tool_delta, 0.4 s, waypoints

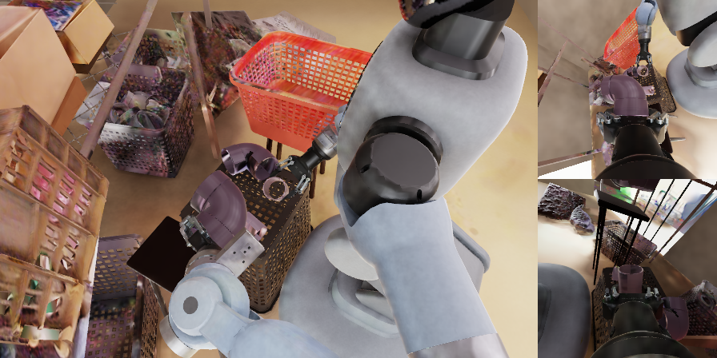R 21 859 616, -69 66 -29, -63 -35 70, 64. L -112 653 360, -14 69 71, 67 60 -44, 97. Camera 1334, 0 79 61, 100 0 0

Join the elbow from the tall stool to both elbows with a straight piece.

R502506499510491477459 L522515508504506497459
